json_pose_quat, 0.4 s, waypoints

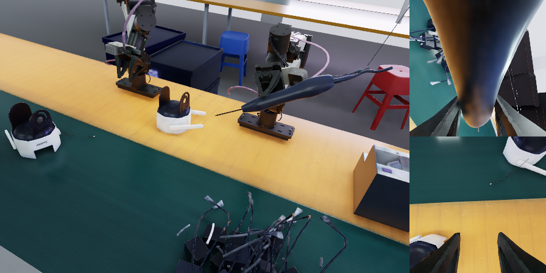R 208 -164 186, 55 -4 -84, -5 -100 2, 40. L 233 302 249, 96 14 -26, 29 -31 91, 35. Camera 881 421 580, -75 -32 -58, -44 90 7
{"right": {"position": [0.208, -0.164, 0.186], "rotation": [0.016, 0.958, -0.020, 0.286], "gripper": 0.040}, "left": {"position": [0.233, 0.302, 0.249], "rotation": [0.310, 0.615, 0.501, 0.525], "gripper": 0.035}}

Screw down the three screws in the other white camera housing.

{"right": {"position": [0.270, -0.196, 0.184], "rotation": [0.002, 0.956, 0.017, 0.291]}, "left": {"position": [0.233, 0.301, 0.249], "gripper": 0.000}}
